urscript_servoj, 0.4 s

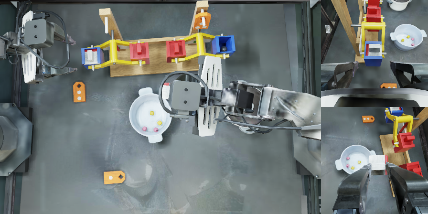R joints -12 -10 23 -6 31 -8, 103 -29 235, 19 69 -70, 98 -7 20, 23. L joints 60 -21 44 134 -51 -101, 199 216 178, 5 -68 -73, -100 -9 2, 59. Camera -2 -9 857, 12 1 -99, 1 -100 -1
servoj([-0.2148, -0.1812, 0.4094, -0.1013, 0.5339, -0.1363]) # right
rq_move(155) # right
servoj([1.0433, -0.3752, 0.7631, 2.3315, -0.8935, -1.7621]) # left
rq_move(2) # left

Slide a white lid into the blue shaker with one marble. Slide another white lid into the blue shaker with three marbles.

servoj([-0.3345, -0.2761, 0.5266, -0.0064, 0.5930, -0.3146]) # right
rq_move(255) # right
servoj([1.0538, -0.3988, 0.7349, 2.3381, -0.9205, -1.7802]) # left
rq_move(1) # left
